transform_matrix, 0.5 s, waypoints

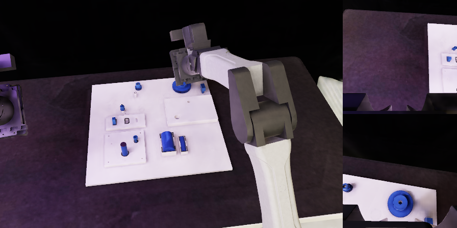R 596 -208 70, 75 5 -66, 7 -100 0, 46. L 378 227 192, 64 0 -77, 0 -100 0, 25. Camera -128 -10 731, 67 -14 -73, -21 -98 -1
right matrix: 0.661 0.071 0.747 0.596 0.049 -0.997 0.052 -0.208 0.749 0.002 -0.663 0.070; gripper: 0.046
left matrix: 0.769 -0.001 0.639 0.378 -0.002 -1.000 0.001 0.227 0.639 -0.002 -0.769 0.192; gripper: 0.025

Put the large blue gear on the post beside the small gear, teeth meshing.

right matrix: 0.676 0.071 0.733 0.630 0.048 -0.997 0.053 -0.204 0.735 -0.001 -0.678 0.050; gripper: 0.045
left matrix: 0.769 -0.001 0.639 0.377 -0.002 -1.000 0.001 0.227 0.639 -0.002 -0.769 0.192
